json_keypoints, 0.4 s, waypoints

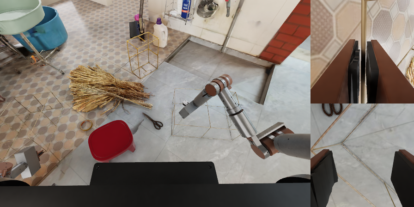R 554 -190 270, 19 15 -97, 61 -79 0, 44. L 382 724 73, 65 19 -73, 72 14 68, 5. Base. Camera 155 -2 955, 56 -1 -83, -1 -100 0
{"right": {"points": [530.3, -208.0, 386.0, 534.1, -165.2, 269.5, 573.3, -215.6, 269.7]}, "left": {"points": [303.7, 701.1, 160.9, 391.2, 725.9, 81.6, 373.0, 722.3, 64.4]}, "base": [0.0, 0.0, 0.000]}

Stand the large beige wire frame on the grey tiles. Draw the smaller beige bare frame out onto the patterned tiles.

{"right": {"points": [530.4, -208.1, 386.0, 534.0, -165.2, 269.5, 573.2, -215.8, 269.7]}, "left": {"points": [305.0, 702.0, 126.7, 385.8, 725.2, 40.5, 370.6, 722.2, 27.8]}}
